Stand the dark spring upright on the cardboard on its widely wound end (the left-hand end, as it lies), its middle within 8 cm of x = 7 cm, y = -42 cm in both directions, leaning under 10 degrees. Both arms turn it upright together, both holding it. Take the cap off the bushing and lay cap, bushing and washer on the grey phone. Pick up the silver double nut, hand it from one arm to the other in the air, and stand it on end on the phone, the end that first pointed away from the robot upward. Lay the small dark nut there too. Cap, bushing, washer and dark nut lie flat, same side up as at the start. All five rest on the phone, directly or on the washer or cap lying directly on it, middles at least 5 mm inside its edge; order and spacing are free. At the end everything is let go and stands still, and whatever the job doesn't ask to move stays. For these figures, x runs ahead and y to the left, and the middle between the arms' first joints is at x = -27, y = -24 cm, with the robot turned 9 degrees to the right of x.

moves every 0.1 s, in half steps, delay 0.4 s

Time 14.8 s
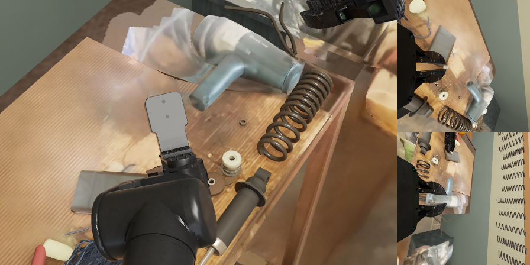C551 R546674454426557534541499591026e662667455 L488706397487570570598497521014e496635274

L501496502
L498496504
L498496504
L498494504
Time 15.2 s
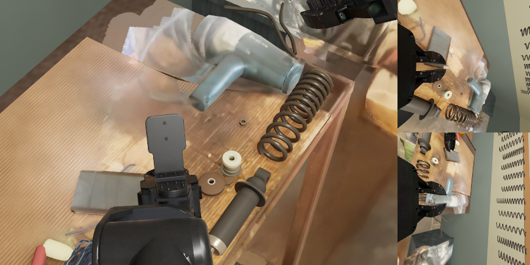C551 R546674454426557534541499591026e662667455 L487707395490565576599500513014e499636268

L498496501
L498496501
L498496501
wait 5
R496502500498500501500e497502499
R487508501492498502500e489508502
R469514499483496503500e478518501
R455522498476494502500e464524505
R439528491470490504500e450530506
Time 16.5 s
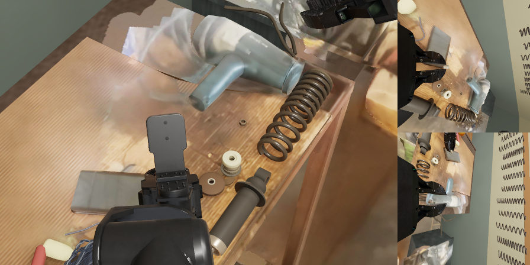C551 R545674454425558533541500591026e661668455 L487706395490564576599500513014e499636268

R425532481464486505500e438534505
R413532469461482504500e426532508
R402532455458478503500e414528510
R395530438457474502500e402524510
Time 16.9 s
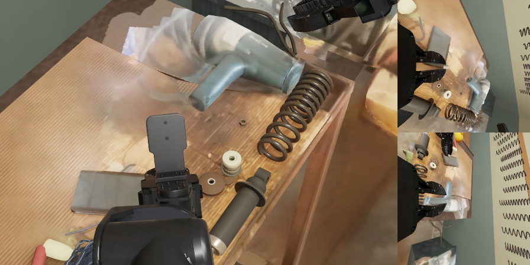C551 R537678453423560521536515592026e655671456 L487706395490564576599500513014e499636268

R393530423459470501500e393516511
R394526408462466499500e389504511
R401524400467464496500e384492511
R410522395473464493500e381480510
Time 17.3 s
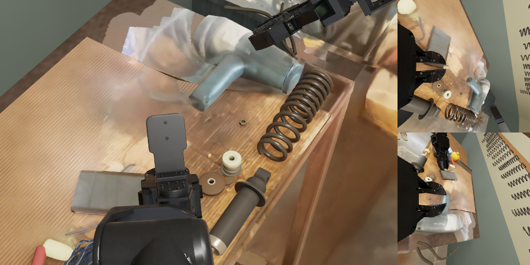C551 R518685444421560491522542588026e640676457 L487706395490564576599500513014e499636268

R423522399478466490500e387468507
R437522407484468488500e392460504
R447524420489470488500e400452502
R458524434495474487500e409448499
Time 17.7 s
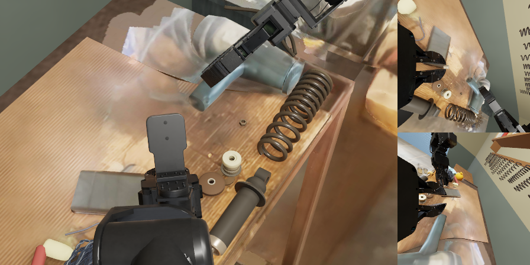C551 R499690424428555457502563577026e618676459 L487706395490564576599500513014e499636268

R467524454499480487500e422448496
R475518468500484488500e435450496
R483516482503488489500e449456495
R488512491504492491500e463466496
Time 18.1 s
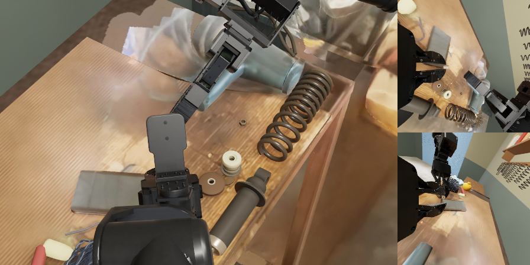C551 R488695405446555437492571570026e597667459 L487706395490564576599500513014e499636268

R491508496502496496500e477480497
R496504498e493492500
hold
hold
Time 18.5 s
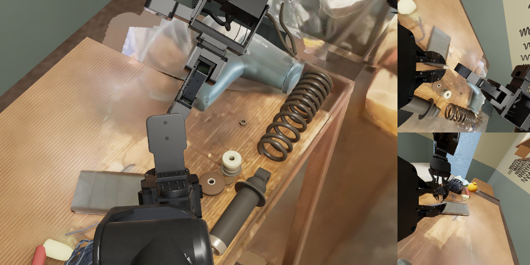C551 R485698402454559433491571569026e588661459 L487706395490564576599500513014e499636268

hold
hold
R501502497
R500506493
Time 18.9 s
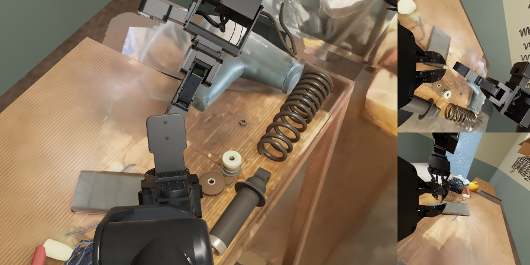C551 R484698401455559433491571570026e587659458 L487706395490564576599500513014e499636268

R500508493
R502510492
R502510492
R502508492
R502508492
R501508490
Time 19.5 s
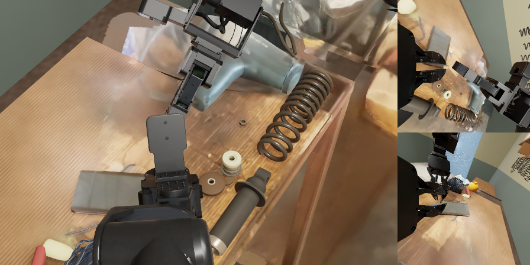C551 R484699401455559434491571570026e587659458 L487706395490564576599500513014e499636268

R501510490
R502510492
R502510492
R502508492
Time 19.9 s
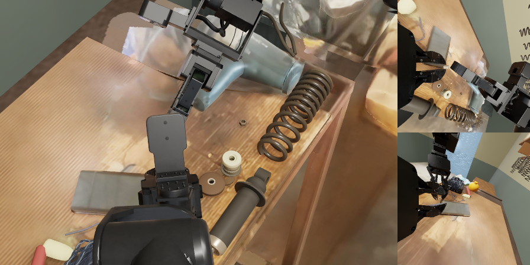C551 R484700400455559434491571570026e587660458 L487706395490564576599500513014e499636268

R501508490
R501508490
R504510491
R503508494499498498481
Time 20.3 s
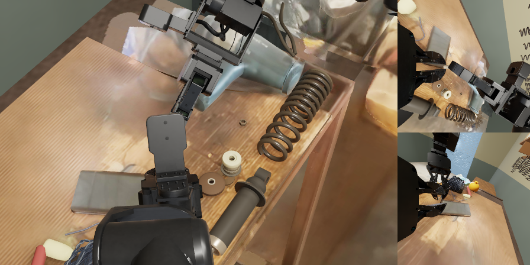C551 R484701398455559434491571570026e587661457 L487706395490564576599500513014e499636268

R502504496501498497481
R500502500502500499486
R498502501500500500494
R500502500500500500494
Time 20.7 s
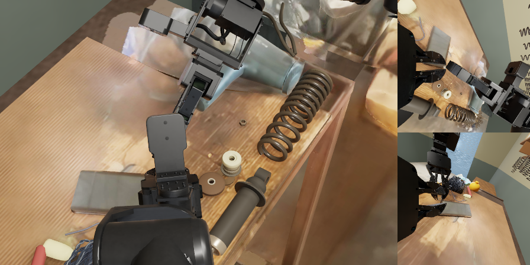C551 R485702397455559433491571569018e587661457 L487706395490564576599500513014e499636268

R501502502500500500494
hold
hold
hold
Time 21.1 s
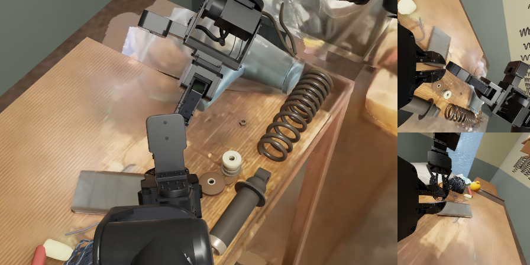C551 R484702397456559433490571570014e586661457 L487706395490564576599500513014e499636268

hold
L501500502500502500515
L501500502500502500515
L500500500500500500513
L498500501500500500505
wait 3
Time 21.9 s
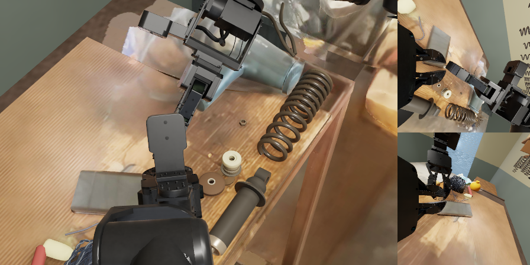C551 R484702397455560433491571570014e587662457 L487706395491564576599500512026e499636268

hold
L502494483
L503488468
L495466455498504501506
L490444450497510502506
L478424453496518505518
L475420457495526503515
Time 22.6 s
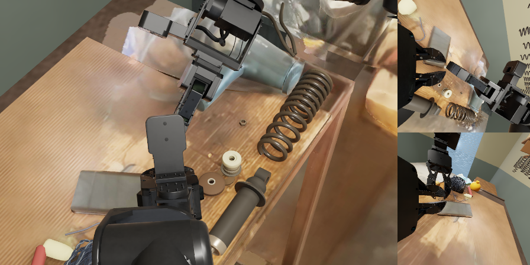C551 R485702397456560433491571570014e587662457 L487704391492565576599499512028e501634264

L467418459493528504526
L464420458491528505519
L467422459491530505526
L469424458492528502518
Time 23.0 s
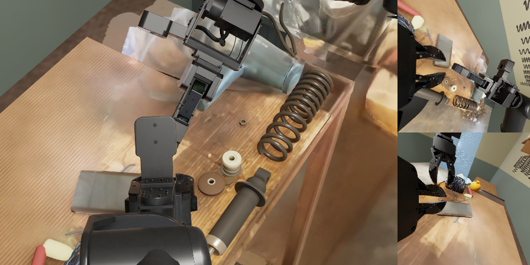C551 R485702397456560433491571570014e587662457 L486693383502567574600499498043e505631258

L475442468492524502522
L481456479495522503515
L491478492497512502509
L493492500
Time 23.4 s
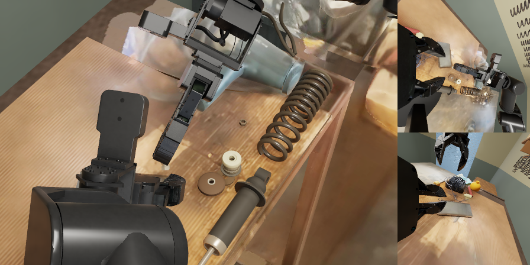C551 R485702397456560433491571570014e587662457 L481678374518572567597499475071e506627257

hold
hold
hold
R498506492514502501487
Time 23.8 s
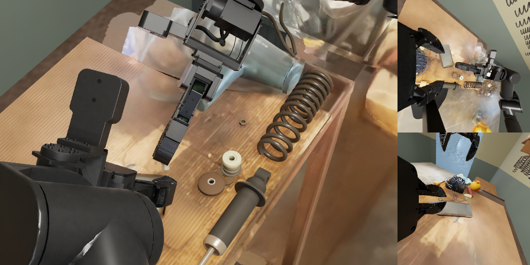C551 R485702397456560433491571570014e587662457 L479673371523574563594500466085e505625259

R494512485530502504490
R494512473534498506490
R496514472533496504490
R495514475533498504490
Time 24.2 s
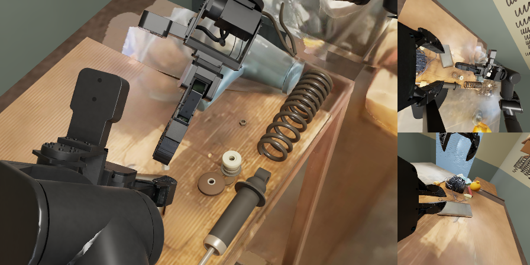C551 R484703397454564439491566575014e586661456 L479673371523574563594500466085e505625259

R492514474534498506490
R494514473535498505490
R494514473535498505490
R494514473533498504490
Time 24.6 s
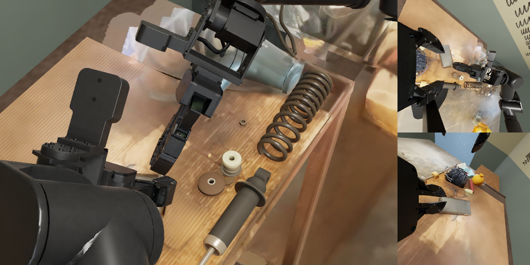C551 R483706394453575453490548587014e583661455 L479673371523574563594500466085e505625259

R495516475533498504490
R495518480535500505490
R496518481535498505490
R500518484523498503490e478486485
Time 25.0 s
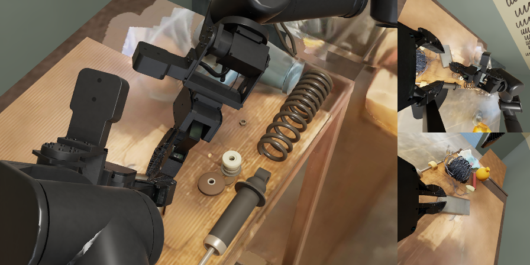C551 R481709391450582473488524596014e578661450 L479673371523574563594500466085e505625259

R499514491513498502490e488486495
R500514500507500500490
R500512500
R500510500500500500514
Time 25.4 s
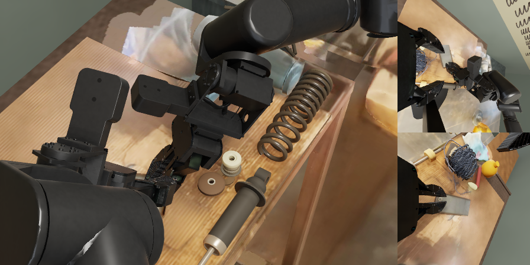C551 R481712387448585491488503599014e573660446 L479673371523574563594500466085e505625259

R502508499500500500513
R501506502500500500510
R501504502
R503504501
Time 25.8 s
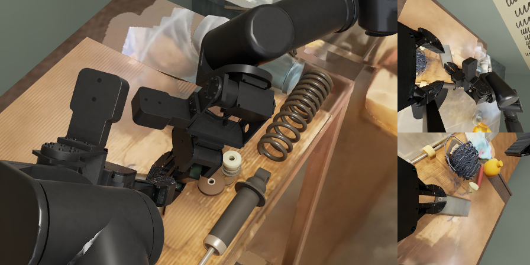C551 R480714387447585493487500599014e572659445 L479673371523574563594500466085e505625259

R502504499
R502504499
R500490500
R500478500
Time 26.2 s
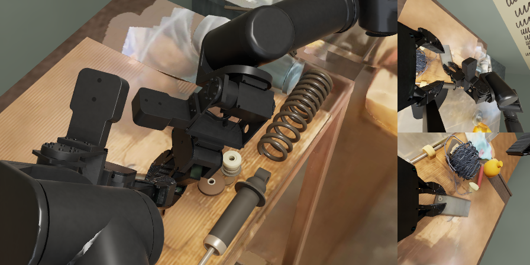C551 R481714387447584493487500599024e572659445 L479673371523574563594500466085e505625259

R498468501
R496464500e492468509
R496464500e490466510
R496466505
R498468504
